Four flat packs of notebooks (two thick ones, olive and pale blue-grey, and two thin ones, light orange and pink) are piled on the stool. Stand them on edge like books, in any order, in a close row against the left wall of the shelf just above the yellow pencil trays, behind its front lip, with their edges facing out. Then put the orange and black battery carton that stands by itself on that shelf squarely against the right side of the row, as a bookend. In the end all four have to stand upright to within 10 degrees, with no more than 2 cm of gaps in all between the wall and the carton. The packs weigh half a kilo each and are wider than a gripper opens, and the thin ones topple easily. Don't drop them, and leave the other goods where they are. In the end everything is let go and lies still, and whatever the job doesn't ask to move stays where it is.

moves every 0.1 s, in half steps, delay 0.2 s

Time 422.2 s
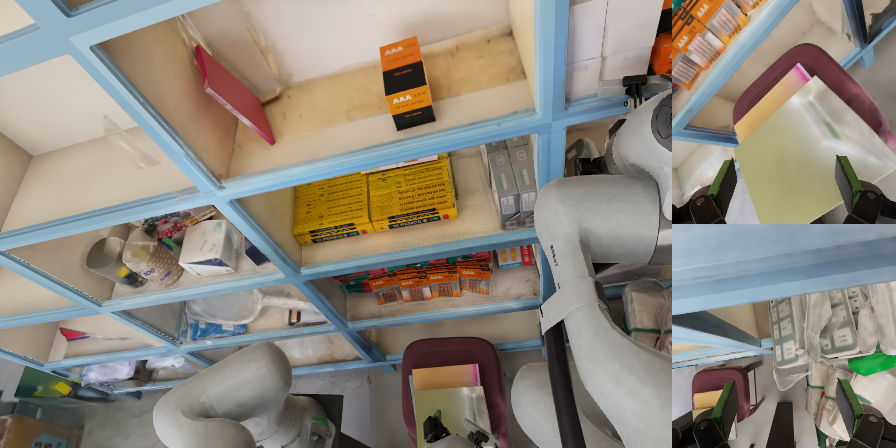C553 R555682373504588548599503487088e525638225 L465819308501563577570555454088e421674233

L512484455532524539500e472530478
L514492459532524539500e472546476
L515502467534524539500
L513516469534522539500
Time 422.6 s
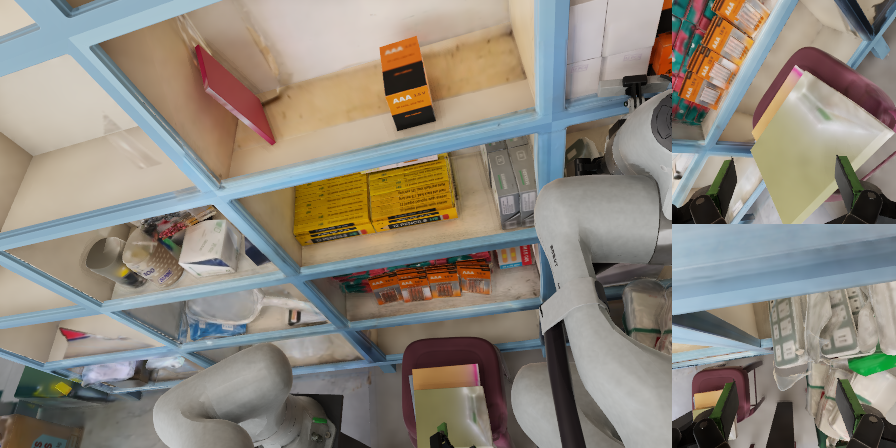C553 R555682373504588548599503487088e525638225 L466817300500552585552573455088e419676231

L514530475534520541500
L518540478534518543500e480616480
L521550484534518543500e485630487
L519556490532514539500
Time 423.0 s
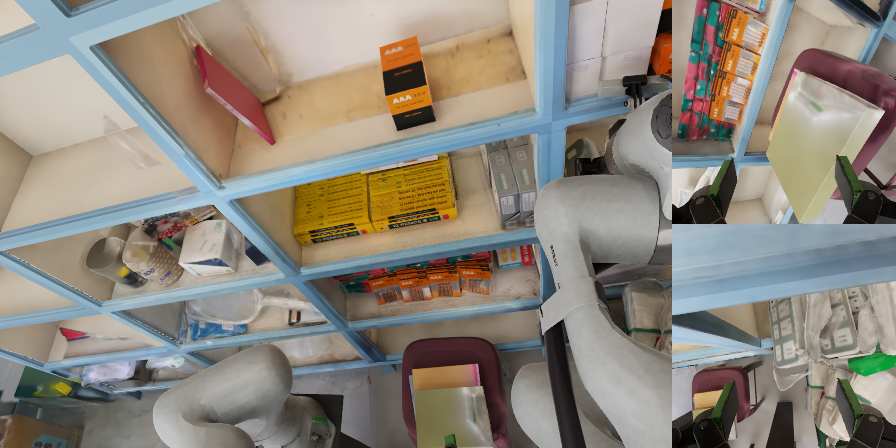C553 R555682373504588548599503487088e525638225 L468819295501540592531587462088e418685229

L513550491525510532500
L505546494520504526500
L503536494514500521500e486580503
L501528494512498519500e486566505
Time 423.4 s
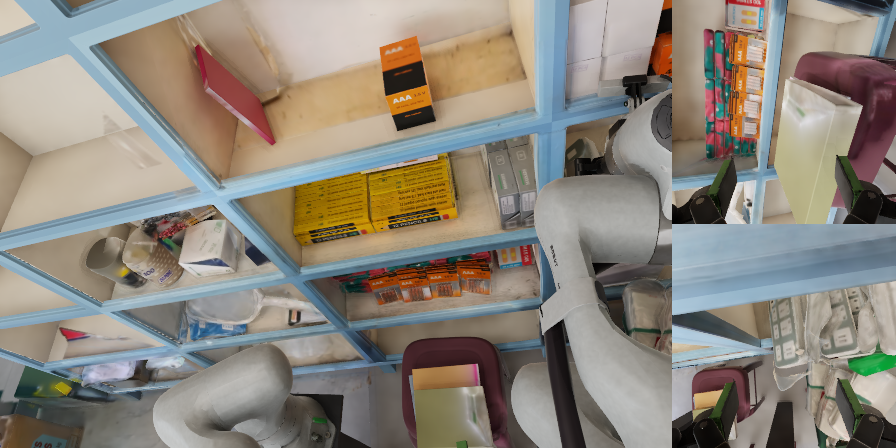C553 R555682373504588548599503487088e525638225 L471826295503529596515594471088e417697229

L501522494509496515500
L506514495509498513500
L506512495509498511500
L504512496509496511500
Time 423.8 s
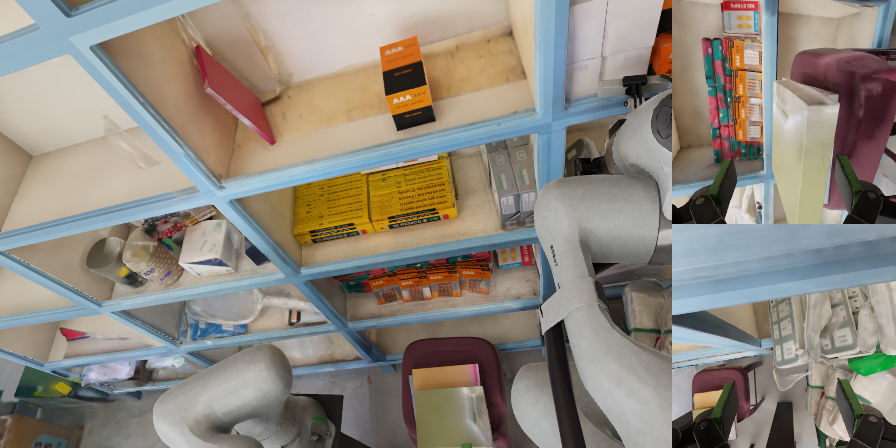C553 R555682373504588548599503487088e525638225 L471831295503525597506597475088e417706230

L504512496509496511500
L502508496507496509500
L498504496505494508500
L495498494505494506500
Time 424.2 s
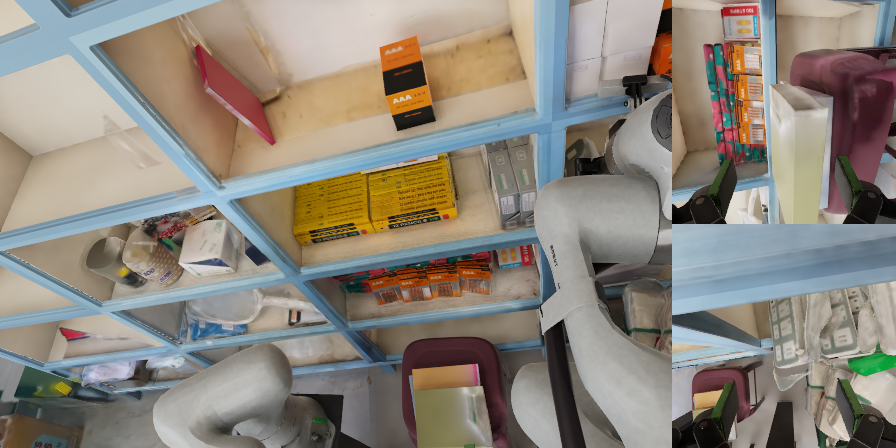C553 R555682373504588548599503487088e525638225 L472834295504522597502597477088e417710231

L493494493503494506500e488512497
L493492493503494506500
L493490493502494504500
L499490494
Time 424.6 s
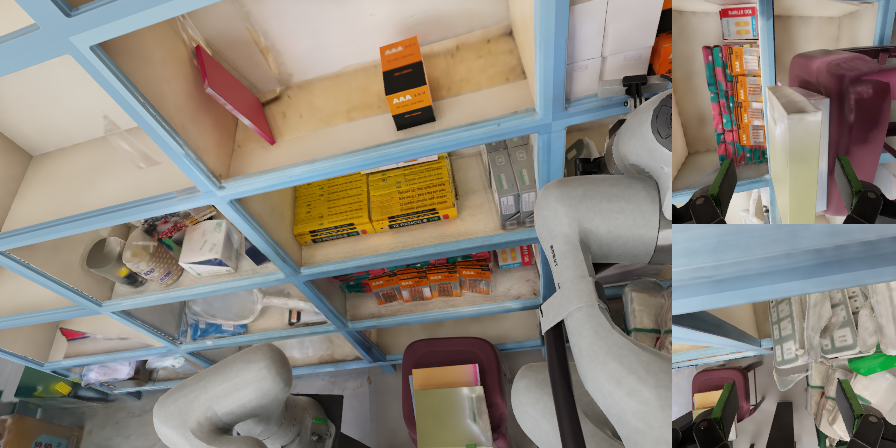C553 R555682373504588548599503487088e525638225 L472835295503522597501597478088e418712231

L502492496
L502496498
hold
hold
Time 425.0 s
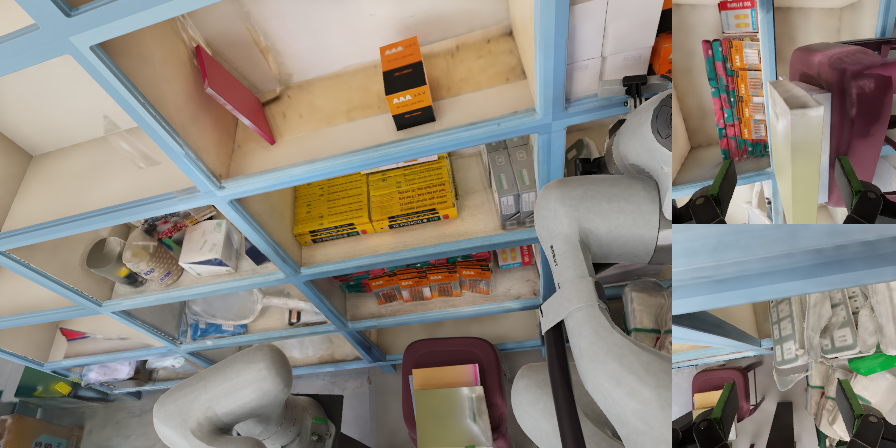C553 R555682373504588548599503487088e525638225 L472834295500522598500598478088e417713231

hold
hold
hold
hold
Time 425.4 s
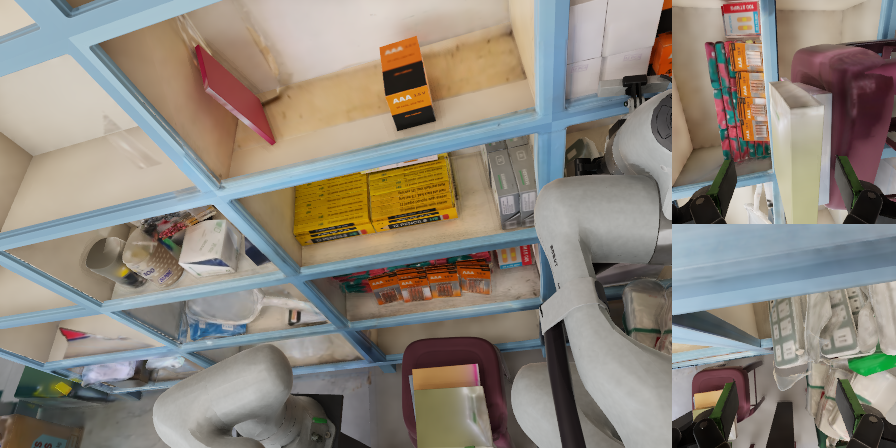C553 R555682373504588548599503487088e525638225 L472834295501521598500598479088e416714231

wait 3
L496506520
L495510541
L493516563
L495520579
L495520583
L495518579
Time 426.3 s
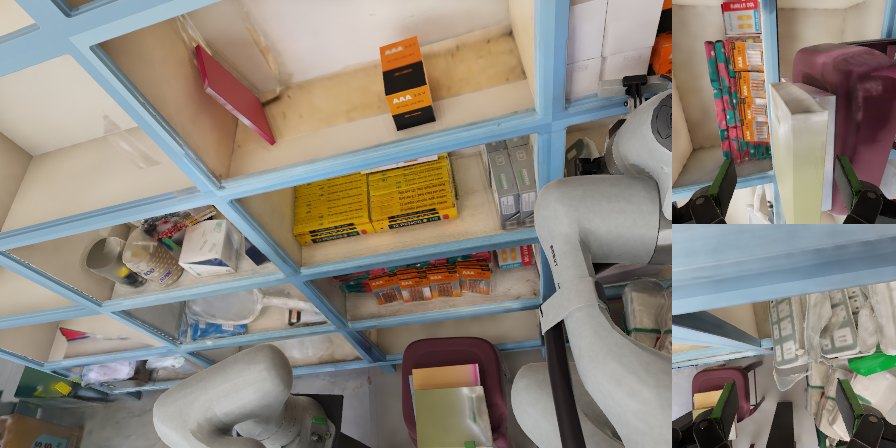C553 R555682373504588548599503487088e525638225 L472835299500520598500598480088e416715231

L496514565
L497510552
L497504532
L498498518
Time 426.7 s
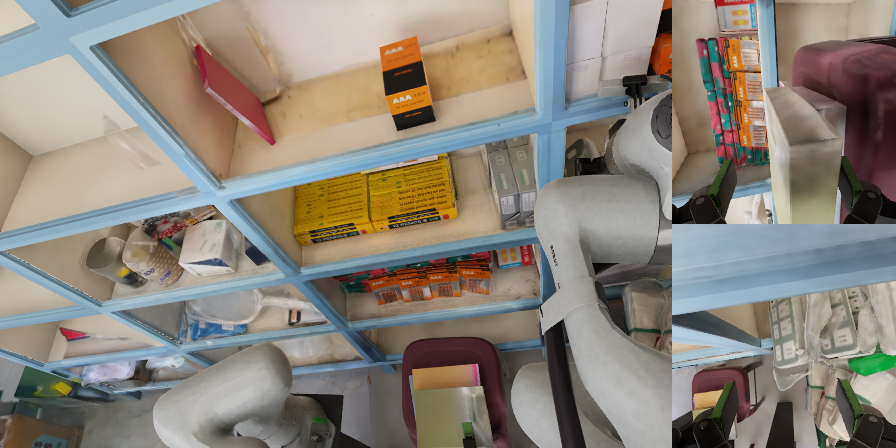C553 R555682373504588548599503487088e525638225 L471838309499520598500598480088e418717233

L497494510498500500460
L497490508498502500460e512476499
L497486508498500500460
L495482508498500500460
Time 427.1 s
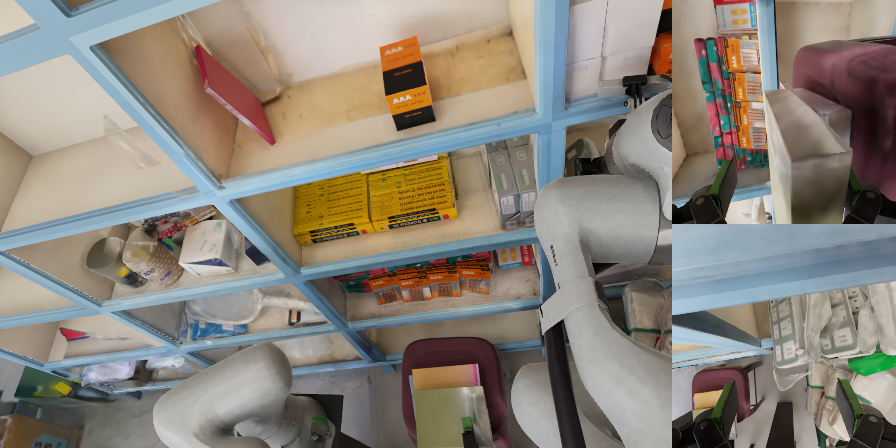C553 R555682373504588548599503487088e525638225 L472838312499520598500598480079e418718234

L495476508498500500460
L495472506498502500460
L495472506498502500463
L494474505496502500464
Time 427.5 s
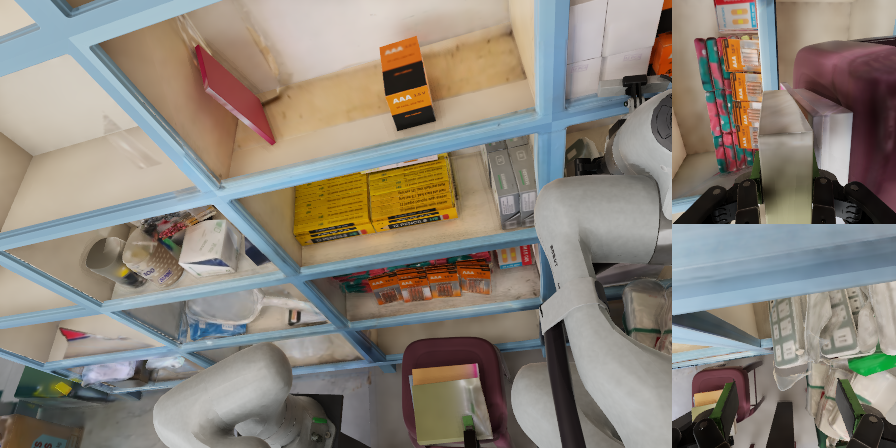C553 R555682373504588548599503487088e525638225 L472837312499519598500598481036e419718234

L494448501496502498466
L494420499496502498466
L488380499497500492466
L478344504499498486490
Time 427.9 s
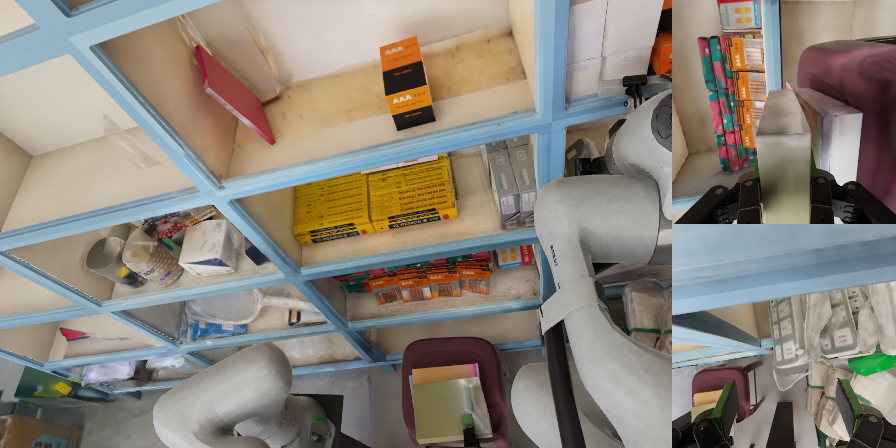C553 R555682373504588548599503487088e525638225 L472836312498520598501598480035e419715233

L467318511502494476490
L463352511500496480490
L451348516500494476490e437370463
L444346521500492472490e427372468
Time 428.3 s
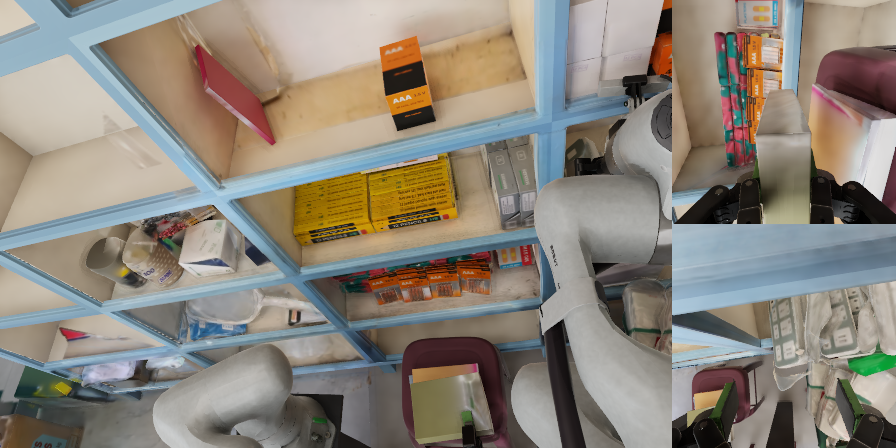C553 R555682373504588548599503487088e525638225 L473821312497522598509597479034e417703229

L440332527501490464490
L446364523502492474490
L440362523500490472490
L436360526499488470490
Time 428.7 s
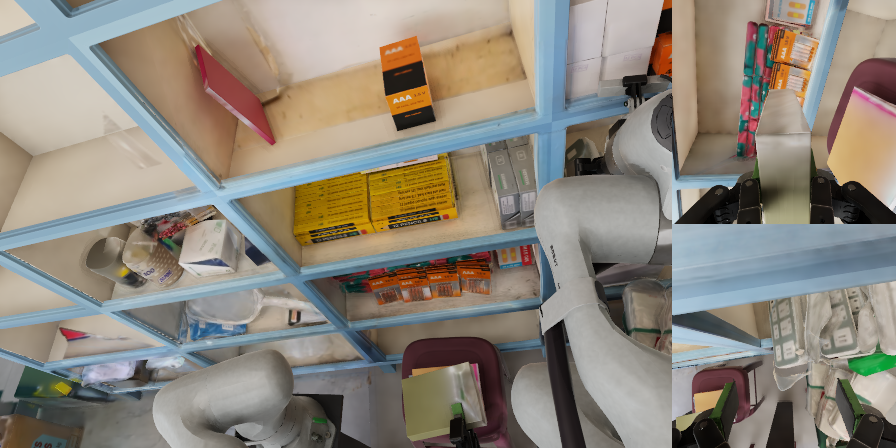C553 R555682373504588548599503487088e525638225 L470802313496522598523595480034e409689225

L435344532499486466490
L431332534499486466490
L436374528498490476490e423386515
L428374526498490476490e416388521
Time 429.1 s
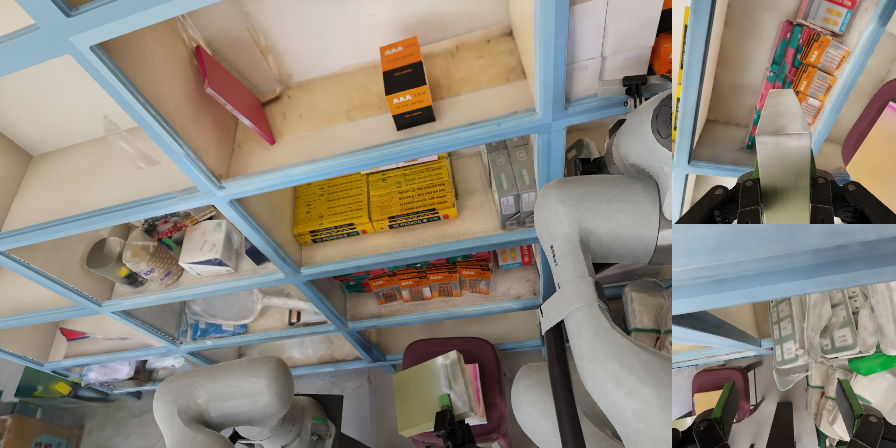C553 R555682373504588548599503487088e525638225 L467784314495521598539590482034e400676224

L426370528498488474490
L427352534501486470490
L423340537501486470490
L417340537501486470490e375386563
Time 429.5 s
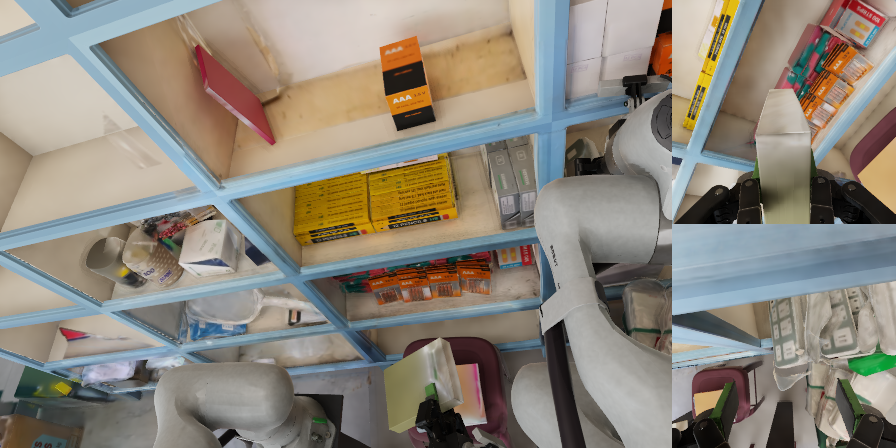C553 R555682373504588548599503487088e525638225 L463763316493523597555582484034e387661226

L415346539502486472490e368396572
L415348543504488472490
L420352547506490471490
L426352549508492473490
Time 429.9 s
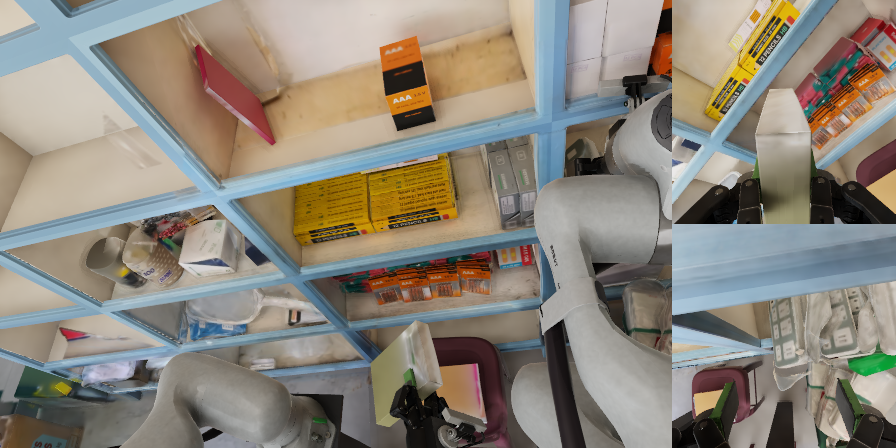C553 R555682373504588548599503487088e525638225 L457742318490526596568572487034e372650232

L432350552510492473490
L436348554512492475490
L443342557516492473490
L447332561520494472490
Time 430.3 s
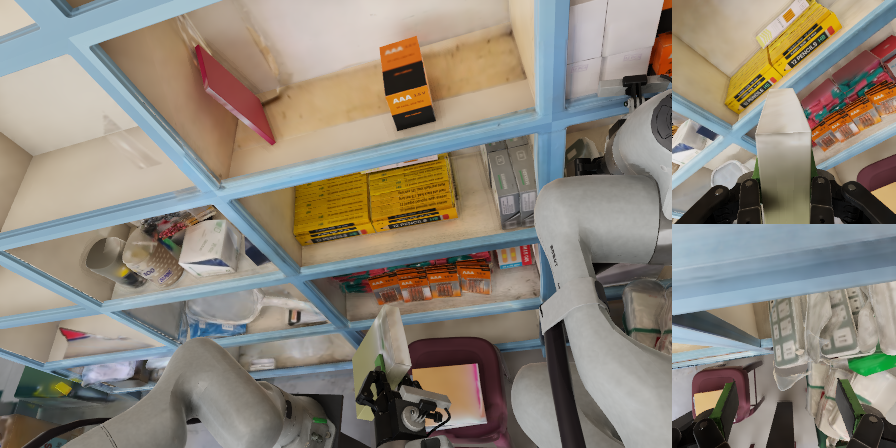C553 R555682373504588548599503487088e525638225 L447720320487533594580560490034e350643244

L460366554520498480490
L459360556523498482490
L455350558522496480490
L460376554523496486490
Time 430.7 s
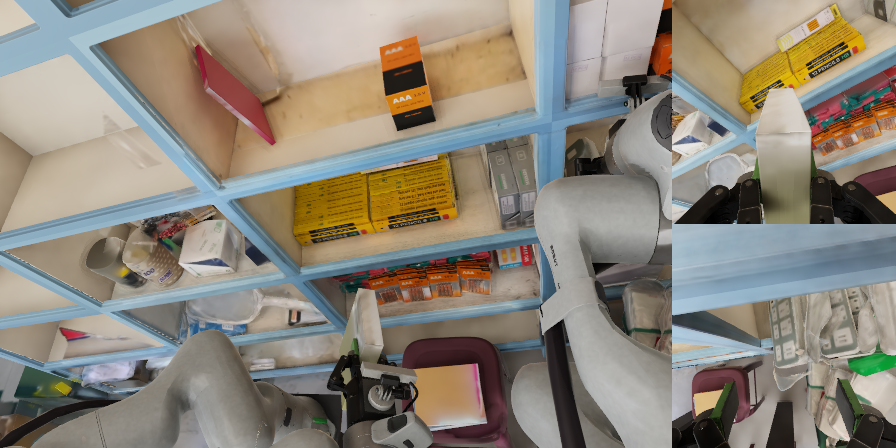C553 R555682373504588548599503487088e525638225 L442704323488535593587549493034e336646252

L455364554521494484490
L447356555521494484490
L439338560521492482490
L448370549519494486490
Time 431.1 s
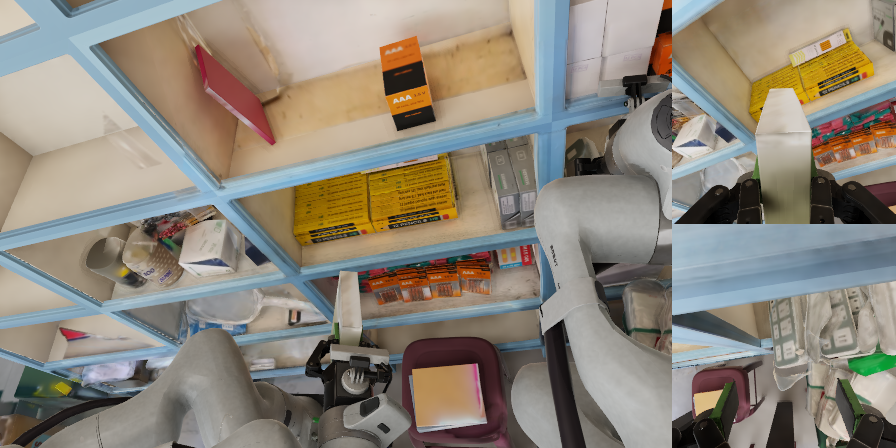C553 R555682373504588548599503487088e525638225 L438690326489535593591541496034e327654253

L447366543519494486490
L445356541519492486490
L440336545519490484490
L449368539517490488490e492526497
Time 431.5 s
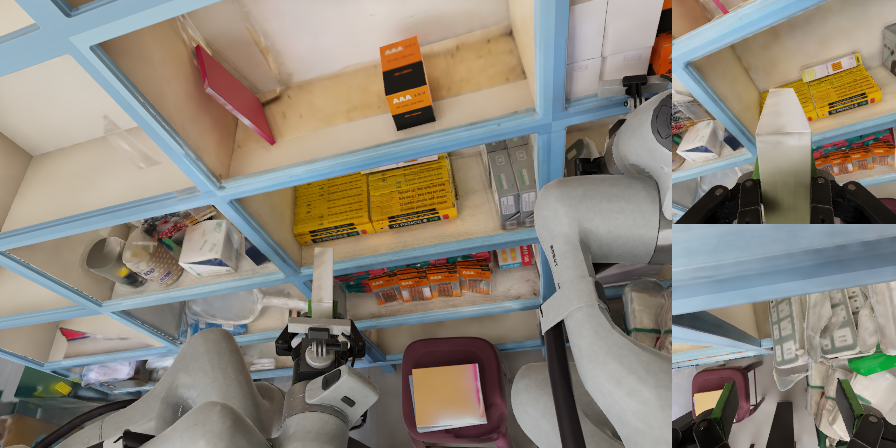C553 R555682373504588548599503487088e525638225 L433674331490535593595532498034e322662254

L447364539517490488490e497516494
L445358539517488488490
L443342541517488486490
L438330544517488486490
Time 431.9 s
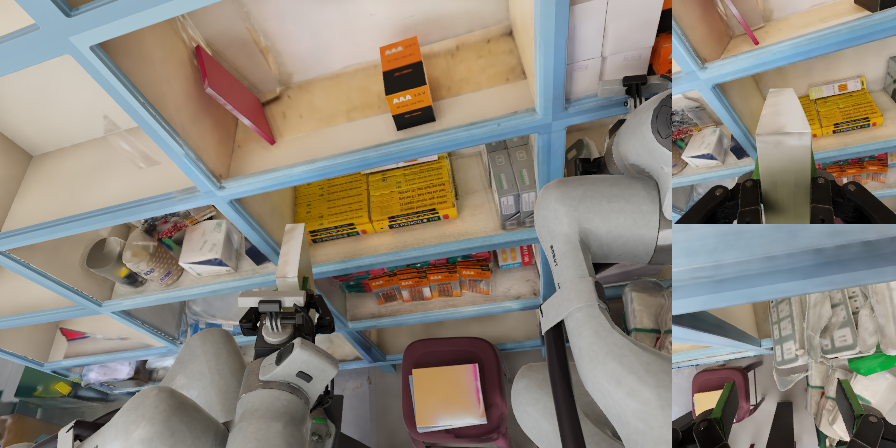C553 R555682373504588548599503487088e525638225 L426655335492535593598522500034e319666255

L447366535515488493490e515496483
L445366535515488493490e519490482
L445362535515488493490
L441346539515488491490
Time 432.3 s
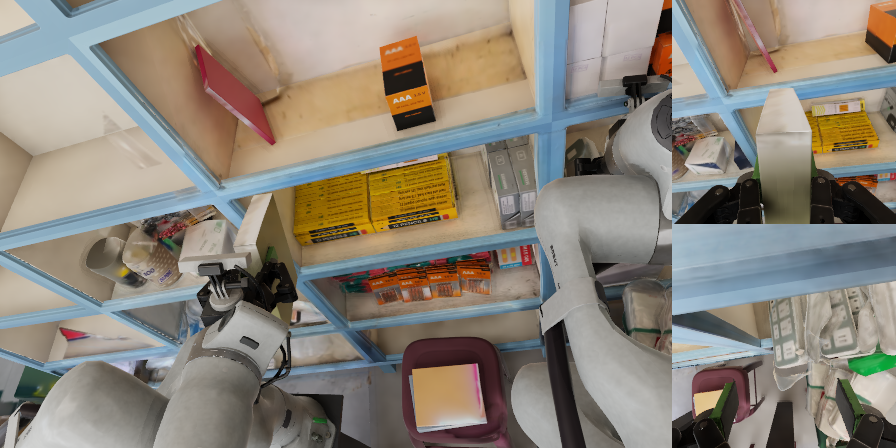C553 R555682373504588548599503487088e525638225 L421639339494536593599514501034e319665256

L438332544515488491490
L455370534514488497490
L459370534514488497490
L480406528514488503490
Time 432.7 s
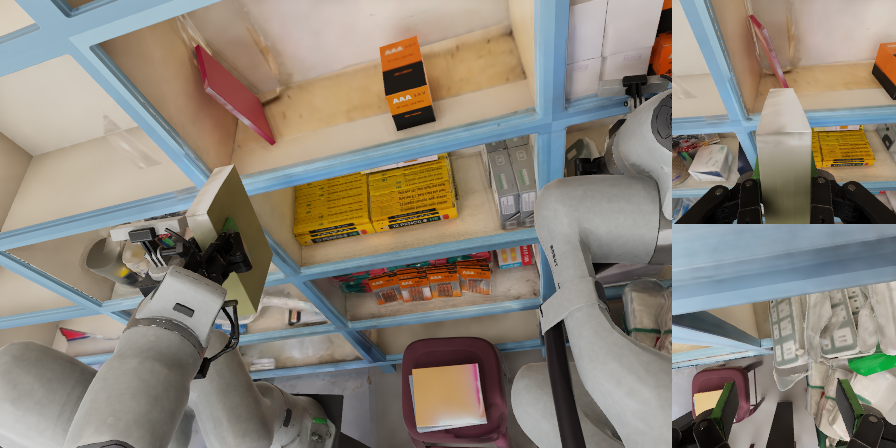C553 R555682373504588548599503487088e525638225 L411619343496536593600504503034e320664255

L494430525513488507490
L506452522513490509490
L512464519513490511490
L510468517513490511490
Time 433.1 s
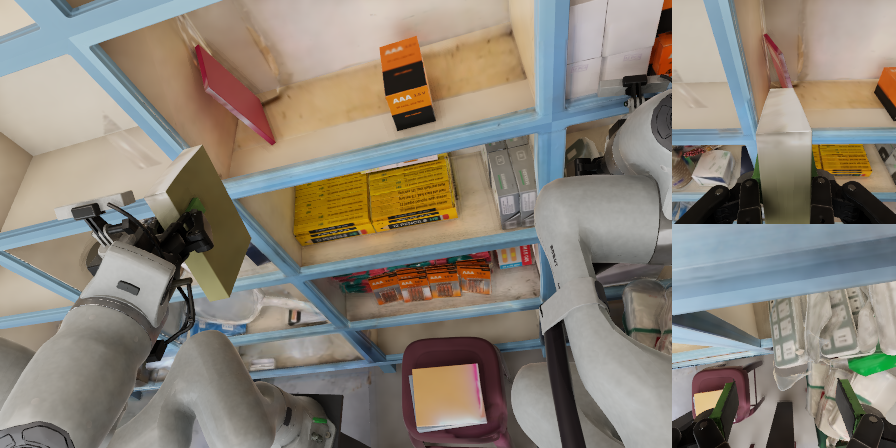C553 R555682373504588548599503487088e525638225 L407612344496536593600501504034e321663254

L508466517513490509490
L509470513511492507490
L511476507508494505490
L508484501506496503490
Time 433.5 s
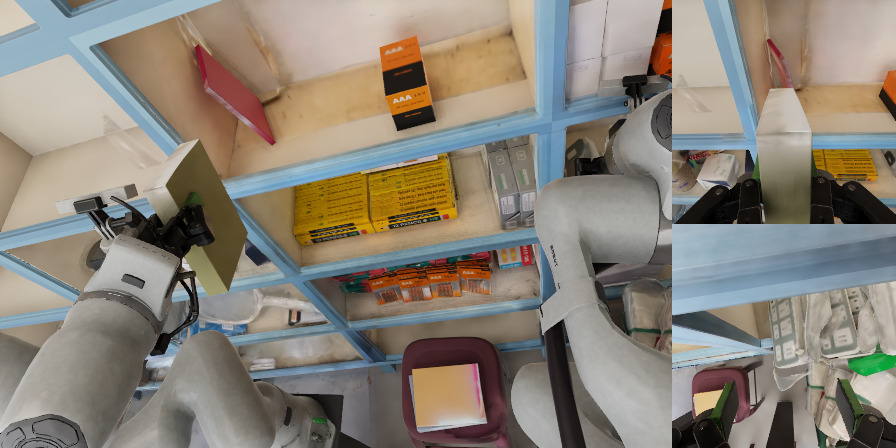C553 R555682373504588548599503487088e525638225 L407610346492534594600504507034e322660254

L504492498
L500498496
L496500496
L496502498
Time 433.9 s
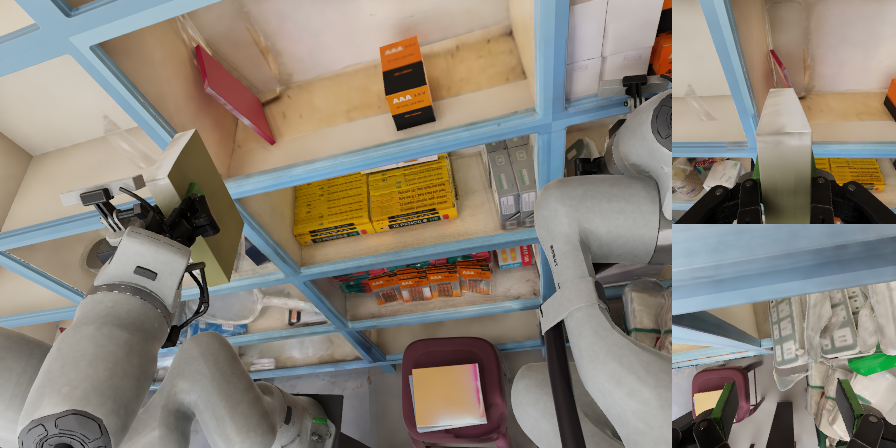C553 R555682373504588548599503487088e525638225 L409607347490531594599506509034e325657253

L496504498
L496504500
L496504500
L496504500
L514506525502504496490
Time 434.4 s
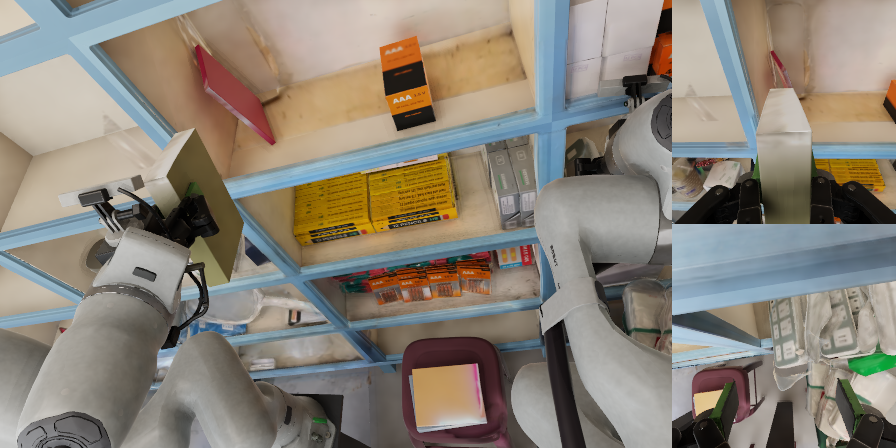C553 R555682373504588548599503487088e525638225 L409607347490531595599506509034e325657253

L530506550504506496490
L542510563504508496490
L553516578504508498490
L562516585502506498490
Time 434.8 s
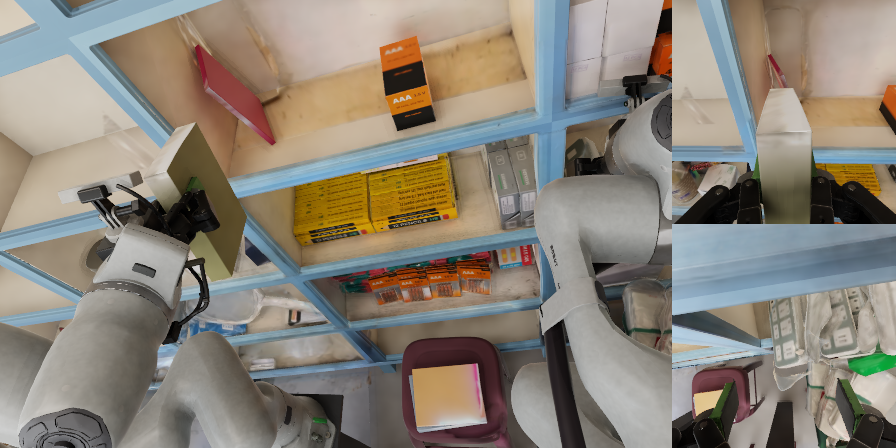C553 R555682373504588548599503487088e525638225 L411606350492529596600503507034e325656254

L561514581502506498490e529448510
L560514587502504498490e535446507
L554512592504504498490
L542510589
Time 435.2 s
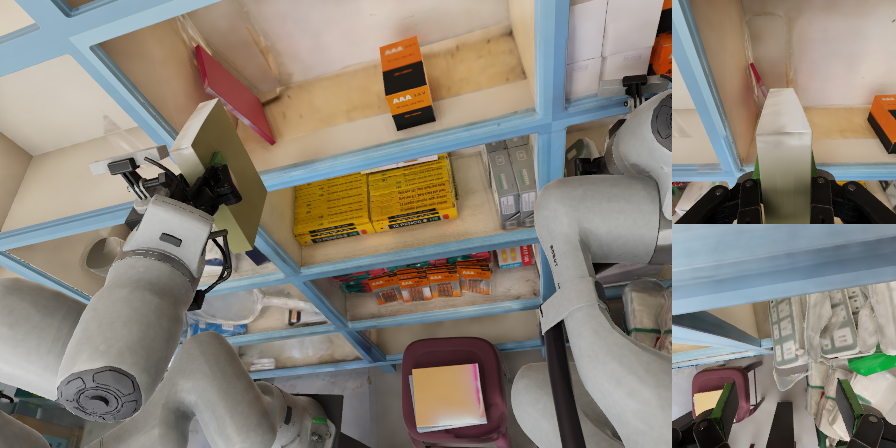C553 R555682373504588548599503487088e525638225 L419608361498526596600501502034e326652256

L532514592504502498490
L522516596504502498490
L516516591
L506518594504500500490e536464501
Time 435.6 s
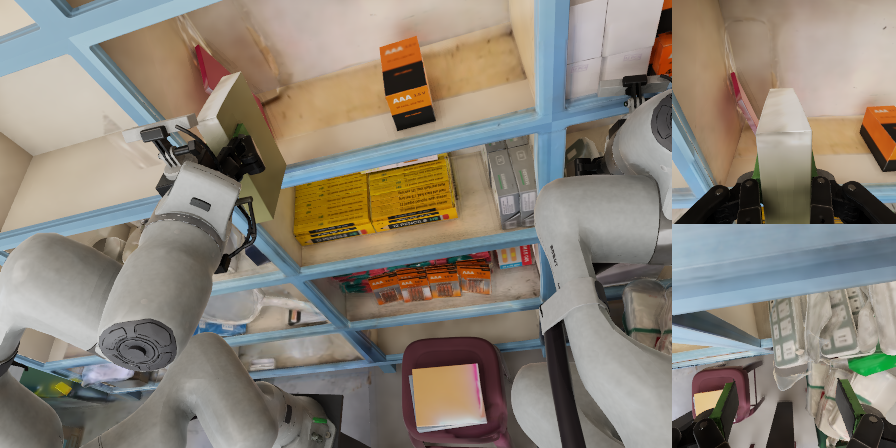C553 R555682373504588548599503487088e525638225 L424609374500523597600500500034e330646257

L498518597506500499490e538464499
L494518591506498499490
L490520593506498499490
L490520595506498499490
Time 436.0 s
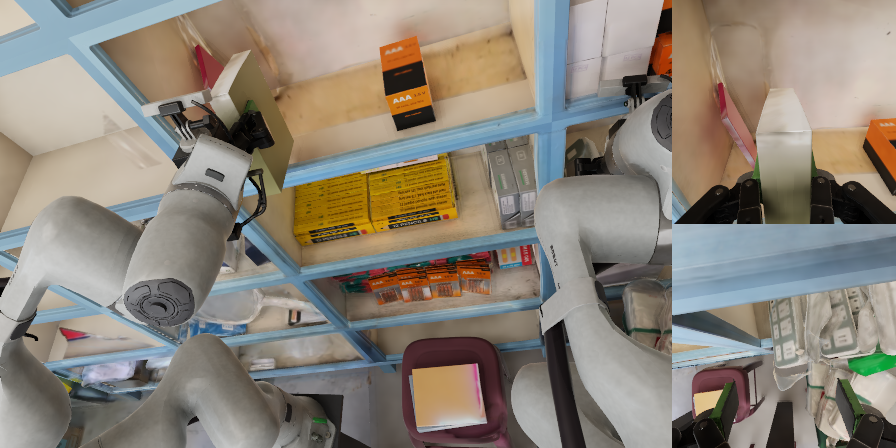C553 R555682373504588548599503487088e525638225 L425610385502521598600500498034e333642258

L492518589506500497490
L492520593506500497490
L492522593508500497490
L493520583508498497490
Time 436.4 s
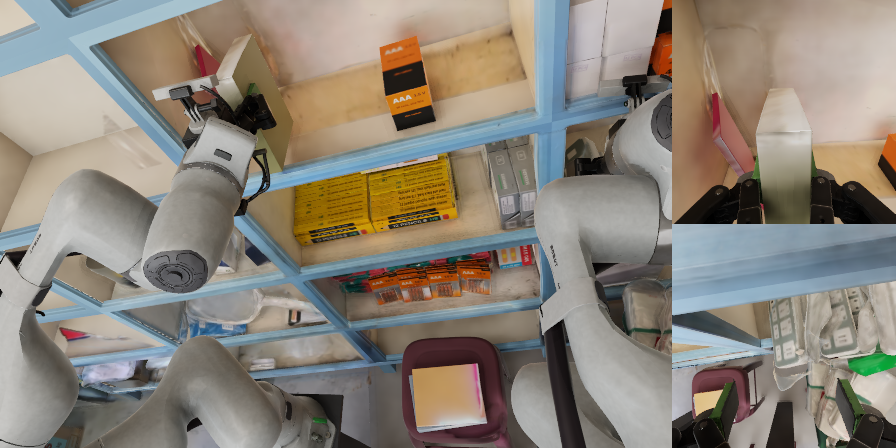C553 R555682373504588548599503487088e525638225 L423614399503516599600501497034e338637259

L494526571510498497490e557458507
L497528558512498497490
L496522545512496497490
L495524535512496497490
